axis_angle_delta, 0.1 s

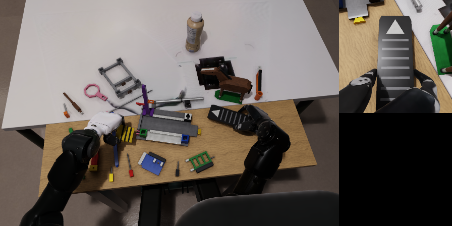R 489 -209 34, 21 46 -86, 91 -42 0, 58, tips -1 80 174, -2 152 179, -14 100 120, -32 100 119, -50 102 118. L 453 201 70, -6 -25 -97, 98 -22 0, 51, tips -2 90 167, -6 153 175, 7 102 116, 26 106 115, 44 111 111. Camera 117 64 872, 44 -3 -90, -8 -100 0

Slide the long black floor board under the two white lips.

right position: -0.6 0.3 -0.7; rotation: 0.23 0.01 0.97 0.5; gripper: 1.3; index: 0.0 0.0 0.0; ring: 0.0 0.0 0.0
left position: 0.0 0.0 0.0; rotation: -0.58 0.45 0.68 0.1; gripper: 0.3; thumb: 0.0 0.0 0.0; index: 0.0 0.0 0.0
